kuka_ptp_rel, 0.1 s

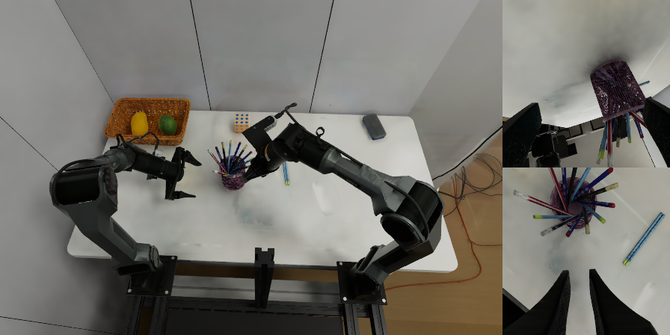R joints 53 89 -76 -3 56 8, 251 -7 217, 29 29 -91, 70 -72 -1, 19. L joints 11 95 -43 -51 55 -35, 273 202 99, 13 -64 -75, 96 -11 25, 100. Camera -191 -8 916, 53 3 -85, 3 -100 -1

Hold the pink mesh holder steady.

R: PTP_REL {A1 0.37, A2 1.35, A3 -1.36, A4 0.15, A5 0.20, A6 -0.32}
R: GRIP(18.2)
L: PTP_REL {A1 -0.26, A2 3.61, A3 -1.28, A4 -3.31, A5 0.85, A6 -1.22}
